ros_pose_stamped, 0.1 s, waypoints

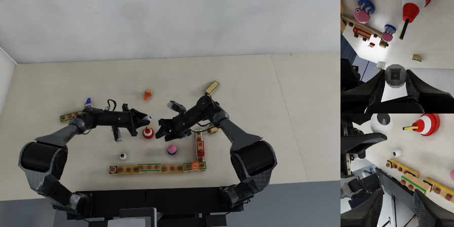R 226 -38 178, -25 72 -65, -4 -68 -73, 45. L 308 35 153, 13 -85 -51, 90 31 -30, 30. Camera -40 -48 1013, 40 -3 -92, -5 -100 1
right_pose: {position: {x: 0.2256, y: -0.0376, z: 0.1782}, orientation: {x: -0.909, y: -0.031, z: 0.122, w: 0.399}}
right_gripper: {position: 0.0453}
left_pose: {position: {x: 0.3080, y: 0.0348, z: 0.1532}, orientation: {x: 0.441, y: 0.749, z: -0.385, w: 0.311}}
left_gripper: {position: 0.0300}

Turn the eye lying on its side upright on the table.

right_pose: {position: {x: 0.3005, y: -0.0413, z: 0.1932}, orientation: {x: -0.860, y: 0.132, z: 0.086, w: 0.486}}
right_gripper: {position: 0.0462}
left_pose: {position: {x: 0.3014, y: 0.0231, z: 0.1652}, orientation: {x: 0.431, y: 0.749, z: -0.391, w: 0.315}}
left_gripper: {position: 0.0008}
